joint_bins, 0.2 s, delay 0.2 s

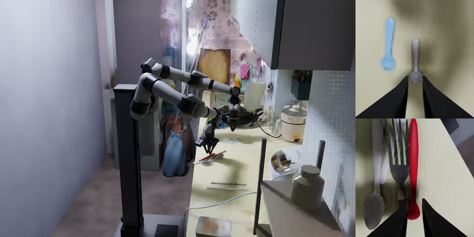R joints -70 23 -84 -92 -77 -63 -29, 393 -19 30, 0 1 -100, -76 65 1, 19. L joints -68 26 -61 -44 -77 -75 -23, 547 244 79, -1 1 -100, 2 100 1, 19. Torso joints 609. Base. Camera 372 -1774 882, -9 94 -34, 100 9 0

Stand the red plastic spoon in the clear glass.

130 127 128 130 125 129 129 51 128 128 128 128 127 128 128 56 128 128 128 128
